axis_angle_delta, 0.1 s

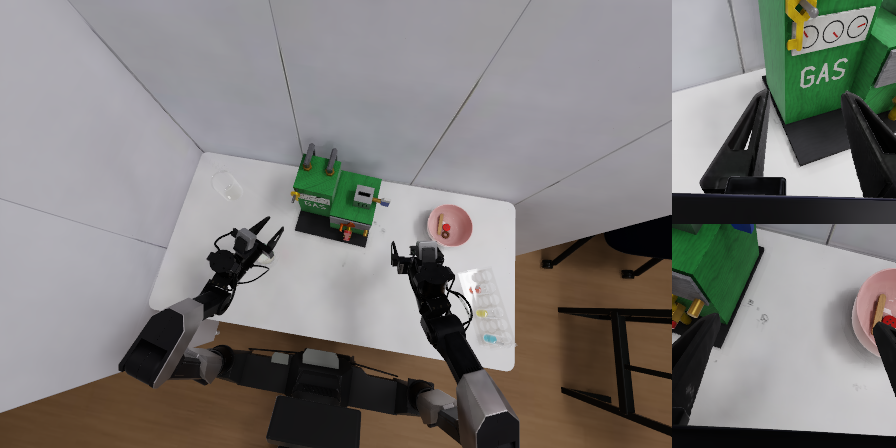R 418 -199 212, 84 14 -53, 19 -98 3, 97. L 419 195 189, 89 -42 -16, -43 -90 0, 50. Camera 235 -16 952, 27 4 -96, 16 -99 0

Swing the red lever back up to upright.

right position: -0.1 0.3 -0.2; rotation: 0.23 0.59 0.77 0.7; gripper: 9.8
left position: 0.0 0.0 0.0; rotation: -0.17 -0.58 -0.80 0.1; gripper: 5.0
